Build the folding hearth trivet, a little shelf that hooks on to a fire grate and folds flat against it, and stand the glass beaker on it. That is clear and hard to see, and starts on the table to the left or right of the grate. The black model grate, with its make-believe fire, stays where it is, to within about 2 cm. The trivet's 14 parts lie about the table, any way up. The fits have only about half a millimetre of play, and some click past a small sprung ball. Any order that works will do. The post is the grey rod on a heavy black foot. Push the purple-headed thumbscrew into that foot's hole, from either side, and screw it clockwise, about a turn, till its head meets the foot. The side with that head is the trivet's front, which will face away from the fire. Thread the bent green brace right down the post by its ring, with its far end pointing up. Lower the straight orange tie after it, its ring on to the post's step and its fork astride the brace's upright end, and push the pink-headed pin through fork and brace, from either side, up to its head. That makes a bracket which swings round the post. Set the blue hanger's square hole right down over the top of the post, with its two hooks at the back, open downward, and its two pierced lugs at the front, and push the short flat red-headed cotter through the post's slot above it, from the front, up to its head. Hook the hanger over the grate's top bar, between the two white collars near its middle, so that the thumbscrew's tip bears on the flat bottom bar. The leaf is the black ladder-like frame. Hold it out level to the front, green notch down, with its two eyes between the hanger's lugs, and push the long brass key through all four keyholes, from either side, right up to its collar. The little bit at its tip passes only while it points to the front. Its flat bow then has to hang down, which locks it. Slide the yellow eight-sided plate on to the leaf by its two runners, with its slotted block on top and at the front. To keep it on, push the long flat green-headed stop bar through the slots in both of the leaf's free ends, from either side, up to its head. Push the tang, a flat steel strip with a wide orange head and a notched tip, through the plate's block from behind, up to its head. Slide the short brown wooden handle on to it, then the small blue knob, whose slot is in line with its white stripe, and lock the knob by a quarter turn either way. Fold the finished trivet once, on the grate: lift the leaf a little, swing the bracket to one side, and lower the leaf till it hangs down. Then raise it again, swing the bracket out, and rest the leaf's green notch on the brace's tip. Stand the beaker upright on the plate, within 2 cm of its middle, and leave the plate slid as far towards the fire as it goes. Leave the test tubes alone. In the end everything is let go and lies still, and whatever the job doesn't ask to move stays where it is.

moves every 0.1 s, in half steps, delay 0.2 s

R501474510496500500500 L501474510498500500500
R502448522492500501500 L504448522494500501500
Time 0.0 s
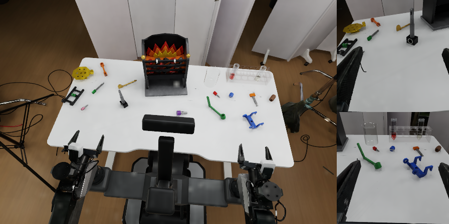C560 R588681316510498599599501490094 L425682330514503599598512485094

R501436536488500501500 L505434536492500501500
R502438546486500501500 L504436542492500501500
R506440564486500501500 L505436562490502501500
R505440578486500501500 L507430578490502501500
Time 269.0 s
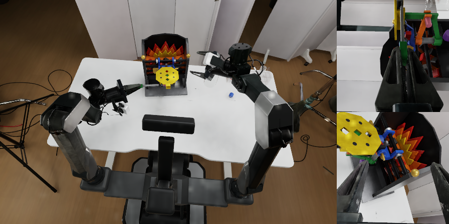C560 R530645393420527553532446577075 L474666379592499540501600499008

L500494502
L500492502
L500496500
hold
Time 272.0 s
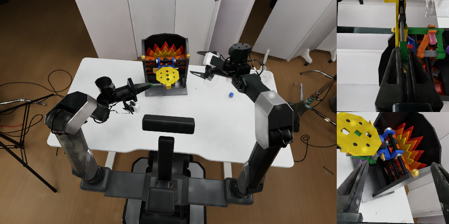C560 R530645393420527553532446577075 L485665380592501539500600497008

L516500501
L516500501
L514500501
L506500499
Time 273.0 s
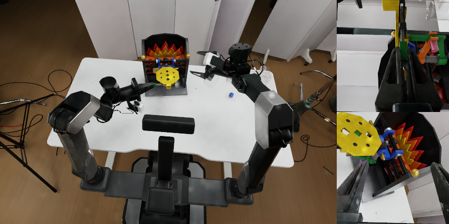C560 R530645393420527553532446577075 L489665380592501540500600497008

L508500501
L512500501
L514500503
L510500501
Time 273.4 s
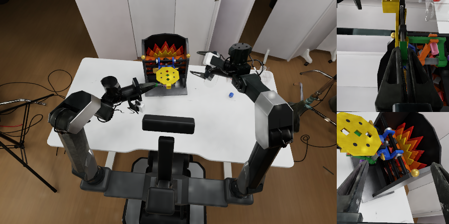C560 R530645393420527553532446577075 L491665380592501539500600496008

hold
hold
hold
L506500501
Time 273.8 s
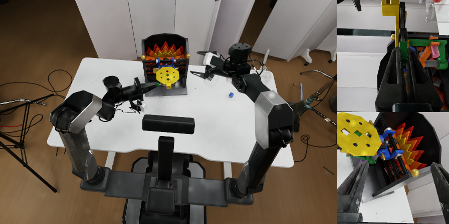C560 R530645393420527553532446577075 L492665380592501539500600496008

L510498501
L512498501
L512498501502500500493
L514498501
L514498501
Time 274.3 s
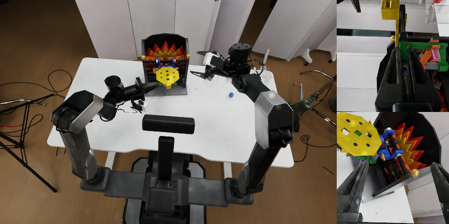C560 R530645393420527553532446577075 L494665380592501539500600496008

L508498501
L506500499
L506498501
L506498501
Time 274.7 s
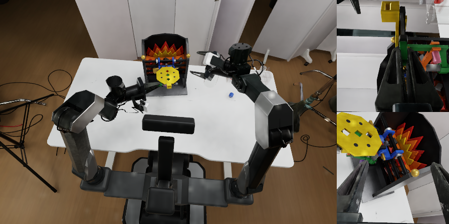C560 R530645393420527553532446577075 L495665380592501539500600496009

L506500501
L506500501
L506498501
L506498501
L506500501
L506500501
L506498501
L506498501
L506500501
L502498500
L498496500
L498498500500500500517
L500498502500500500517
L500498502500500500513
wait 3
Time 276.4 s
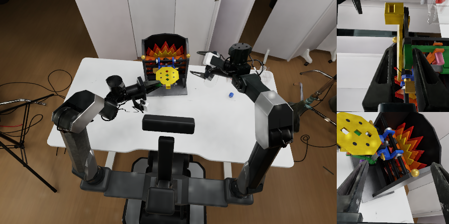C560 R530645393420527553532446577075 L495664381592501539501600497023

hold
L473502488
L448502479
R524520502496508502500 L450494482488494495507
R549538504492514505500 L465484491477490490507
R543534504494512503500 L483486493483494493500
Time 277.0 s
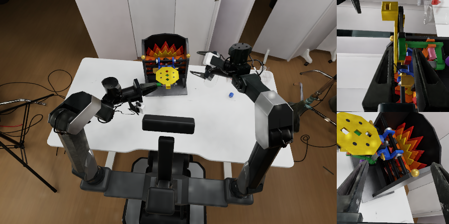C560 R532646393421527554535447577075 L488665378592502540503599489028

R543532504494512505492 L490488497488494495508
R551536504493516507492 L494486497481492494507
R565548506491520507495 L497482494479494492500
R545534504494512505500 L499484494489496493500
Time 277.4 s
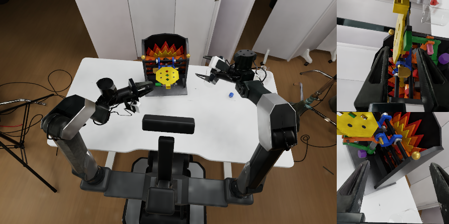C560 R540652394424527559542451576068 L486663377590503543507597478036

R543536504494512505494 L498484496489496493508
R551540506493516507494 L496486496481496492508
R563554506491518507500 L495482494481494492505
R545538504492512503500 L498486496490494495500
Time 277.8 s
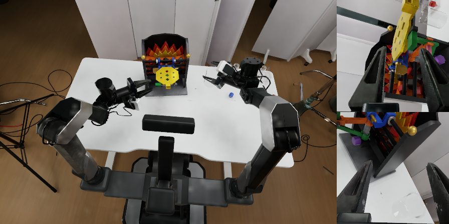C560 R550660395430526566553457573062 L485661376589504546514592464043

R545538504492514505494 L498486496488496495508
R551542506493516507494 L496486496481496492507
R563554506491518507500 L495480494479494490500
R545542506492512505500 L498486496488496495500
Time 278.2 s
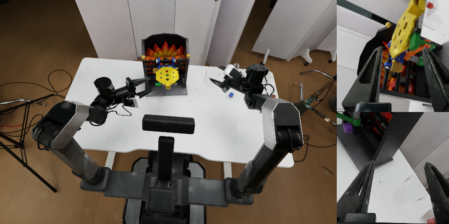C560 R558665396435526571560460570057 L485659375588505548519587455050

R545542506492514505494 L498486496490496495508
R553544505491516507494 L496486496483494491508
R565554506489520507500 L495482494479494492500
R545540504492514505500 L498484496488496495500
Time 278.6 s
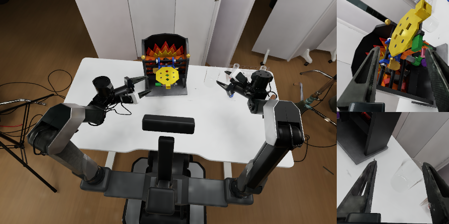C560 R567673397441527576568466565051 L484657375586507551525580446057

R545540504492512505495 L498484496490496495500
R553544505492516505495 L498486496483494491500
R565556506491520507500 L495482494479494490500
R545542504492514505500 L497484494488496495500
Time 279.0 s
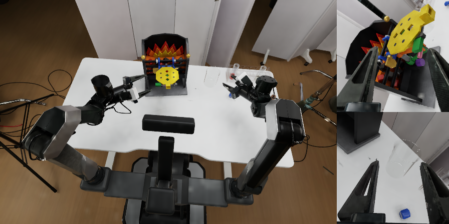C560 R578681398449528581576472558047 L483655374584510553532570436058

R545540504492514505500 L498484496488496495500
R553542505491516507500 L495484494483494491500
R565554504489518509500 L495482494481494492500
R544542502493512507500 L497486494488496495500
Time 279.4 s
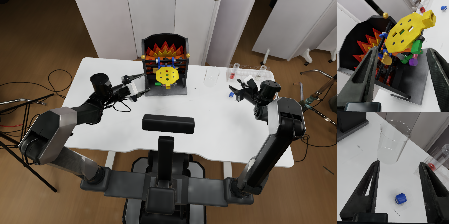C560 R588688399455530584583478552046 L482652373583513555537560429058

R544540502492514505500 L498486496487496493500
R553544503493516507500 L496486496483494491500
R565550504491520507500 L496482496481494492500
R544544502492514505500 L498484496488496495500
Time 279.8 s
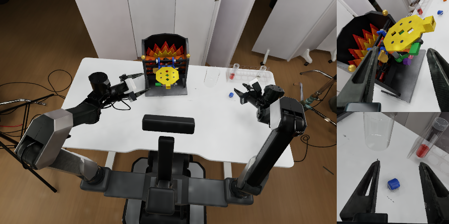C560 R597696400463532587588483544046 L482651373582516556543548424058

R543538504494512505500 L498486496492496495500
R553542505493514507500 L498488496488496495500
R567550506491520509500 L498488496486496495500
R547536506494514505500 L498488498494498497500
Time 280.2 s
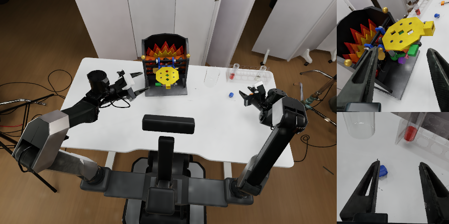C560 R605702400468534588592488538046 L481649372581518556546540421058

R545534506494512505500 L500492498
R549536508495514507500
R555540505495516507500
R545538504494512505500
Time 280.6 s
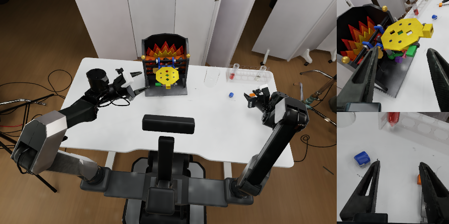C560 R615710402476537590596494528046 L481648372580519557547537420058

R528522503496508502500
R522516504496508502500
R522516502496506502500
R522518502496506502500
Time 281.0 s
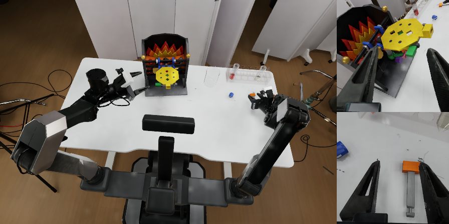C560 R620714402480539590597497523046 L481648372580518556547537420058

R520518500498506502500
R516514501
R516514501498504502500
R516512503498506502500
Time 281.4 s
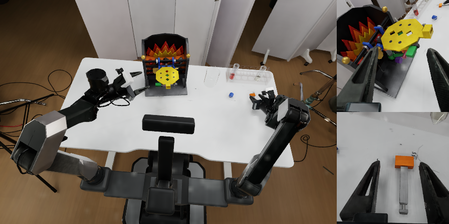C560 R623717402482540590598498520046 L481648372580518556547537420058

R516512503
R512510501498502500500
R508506501
R504500502
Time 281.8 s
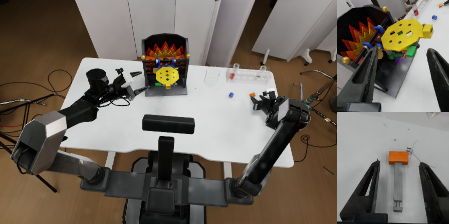C560 R625719402484541590598500518046 L481648372580518557547537420058

hold
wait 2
R497508512
R490512519498500500500
R486516521
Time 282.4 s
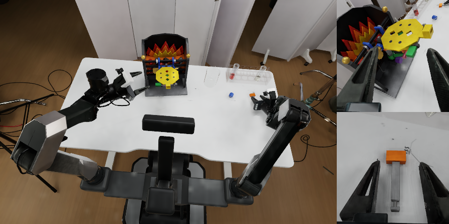C560 R626719403485541590598499517046 L481648372580518557547537420058

R483512518
R489510515
R493508515
R493506517
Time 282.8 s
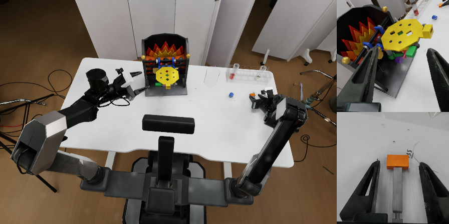C560 R624722406484542589598500517046 L481648372580518557547537420058

R493508517
R493510515
R495508508
R496504504
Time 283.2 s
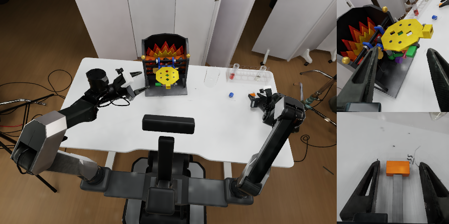C560 R624722409485542590598499517046 L481648372580518557547537420058

R496502502498498502460
R496502500498498502460
R498500500500500500468
R498500500500500500473
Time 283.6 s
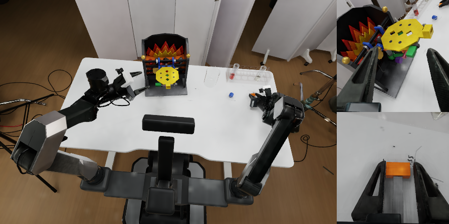C560 R624723409484542589598500518028 L481648372580518557547537420058

R496500500500500500473
R496500500500500500473
hold
hold
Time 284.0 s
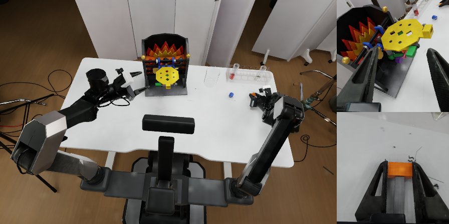C560 R623723410484542589598500518028 L481648372580518557547537420058

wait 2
R490474505
R481448510498500500490
R449426519496498500490
R428412528496498498490
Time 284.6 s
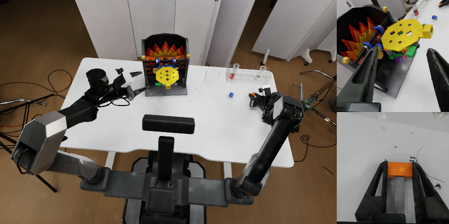C560 R621722409484545588599502517028 L481648372580518557547537420058

R408410528496498498490
R406412522496498500490
R405414514498498500490
R405414510498500498490
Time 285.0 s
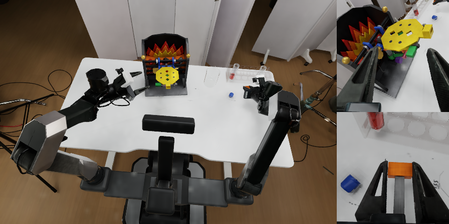C560 R607707413484550585599503516028 L481648372580518557547537420058

R402416507
R400416503500498498490
R401420497498500498490
R399420495
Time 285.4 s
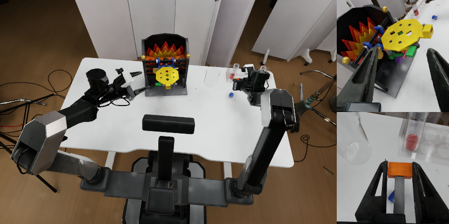C560 R587692414487553584599503514028 L481648372580518557547537420058

R399418493500498498490
R399420489
R398422487502500498490
R396424485
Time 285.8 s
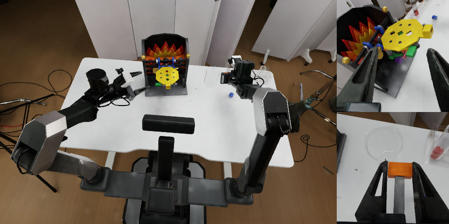C560 R571680413488556582599503512028 L481648372580518557547537420058

R406438486504498498490
R419448487
R429458488502500498490
R427462490504500498490
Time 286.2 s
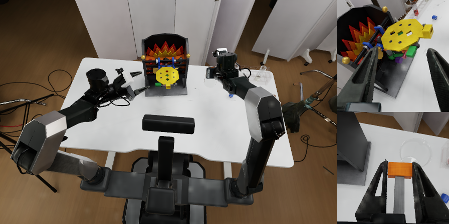C560 R553670410490555583599501511028 L481648372580518557547537420058

R425462493
R425470491502500500490
R453480494
R449482494
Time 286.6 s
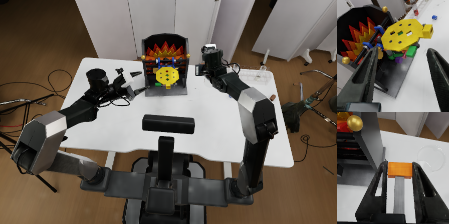C560 R539662407491553584599500510028 L481648372580518557547537420058

R441482493504502500490
R421478491
R445486493
R449490494504498500490
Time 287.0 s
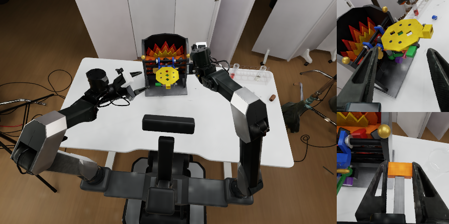C560 R528659406492552585600500509028 L481648372580518557547537420058

R443494493506502499490
R419492489
R443498491
R451502494504500500490
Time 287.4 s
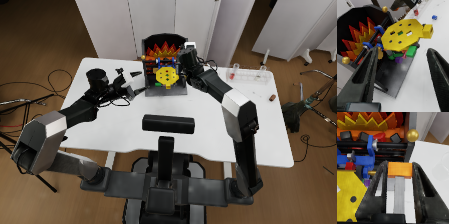C560 R518657404493550586600500508028 L481648372580518557547537420058

R455504494
R447502491504498500490
R453504492
R467506495502500500490
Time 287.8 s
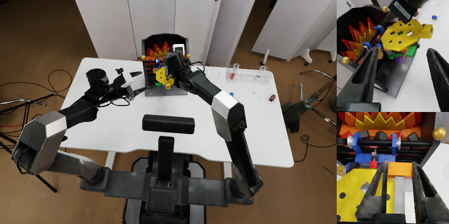C560 R509658403493548587600499508028 L481648372580518557547537420058

R482502498
R487500493
R491498489
R491498485502500502490
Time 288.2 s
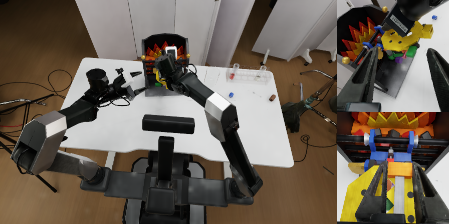C560 R505659402494548588600499508028 L481648372580518557547537420058

R491500485
R493500487
R493494487
R493494489
